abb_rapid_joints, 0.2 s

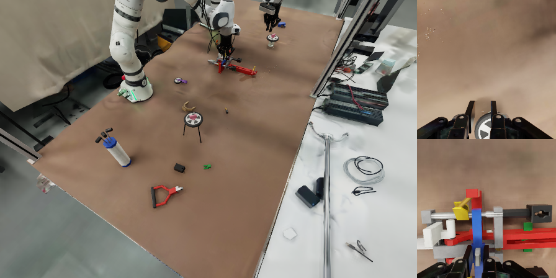R joints 41 29 16 -111 -15 139 -25, 341 2 67, 3 -2 -100, 100 4 3, 18. L joints -5 11 -17 -122 4 132 87, 527 321 171, 0 0 -100, -93 36 0, 24. Camera 855 -1124 852, -29 49 -82, 87 49 -2
T_ROB_R: MoveAbsJ [40.9,28.7,16.2,-110.9,-15.3,138.5,-24.5], vmax, fine, tool0;
T_ROB_R: g_MoveTo 18.4;
T_ROB_L: MoveAbsJ [-5.3,10.7,-16.9,-122.2,4.5,131.9,86.8], vmax, fine, tool0;
T_ROB_L: g_MoveTo 23.9;

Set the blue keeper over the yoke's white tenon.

T_ROB_R: MoveAbsJ [40.6,28.7,16.4,-110.9,-15.0,138.8,-24.8], vmax, fine, tool0;
T_ROB_R: g_MoveTo 32.1;
T_ROB_L: g_MoveTo 23.4;
